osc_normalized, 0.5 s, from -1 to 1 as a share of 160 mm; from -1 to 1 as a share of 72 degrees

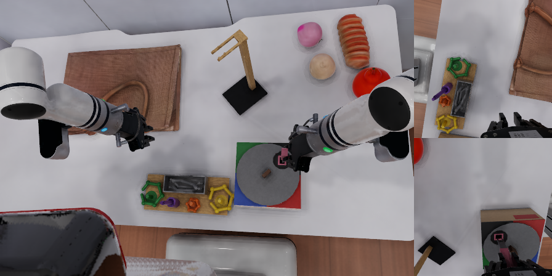R 278 -218 158, 1 37 -93, -100 3 0, 15. L 318 87 182, 7 -12 -99, 97 23 4, 17. Camera 134 -204 831, 25 23 -94, 5 -97 -22

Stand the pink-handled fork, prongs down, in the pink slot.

[0.006, 0.001, -0.057, 0.000, 0.000, 0.000, 1.00, 0.000, 0.000, 0.000, 0.000, 0.000, 0.000, 0.36]
